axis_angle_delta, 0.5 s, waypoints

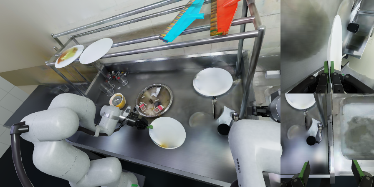R 346 -356 402, 48 1 -88, 2 -100 0, 88. L 358 208 120, 5 -80 -60, 20 -58 79, 5. Camera 0 -205 959, 53 49 -69, 30 -87 -39

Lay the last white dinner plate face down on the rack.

right gripper: 8.8
left position: 2.9 -3.2 10.3; rotation: 0.53 0.67 0.53 38.4; gripper: 0.0
